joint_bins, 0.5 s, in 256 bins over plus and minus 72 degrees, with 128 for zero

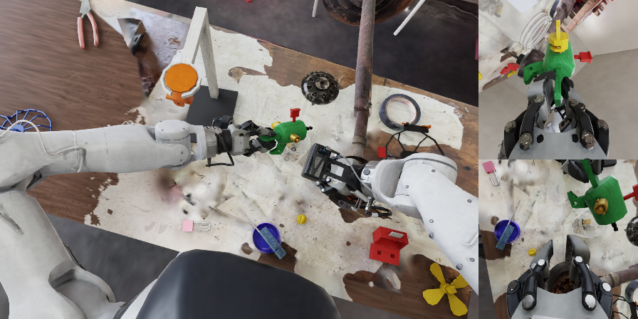R joints -103 58 105 -111 9 -42 4, 395 -126 196, 14 63 -76, 99 -13 7, 20. L joints 156 45 -145 -110 -135 -8 -13, 464 -12 183, 42 -88 -24, 69 13 71, 9. Camera 203 4 833, 27 7 -96, 26 -97 0

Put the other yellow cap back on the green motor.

120 120 142 131 89 115 122 42 128 128 128 128 128 128 128 0
